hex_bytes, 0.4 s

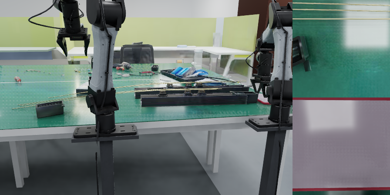R 566 303 1167, 0 100 -3, 9 -3 -100, 75. L -276 91 978, -4 94 33, 99 -1 14, 72. Camera 344, 0 27 96, 100 0 0

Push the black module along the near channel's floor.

69276F8197F77B38083B380080080080080080042B
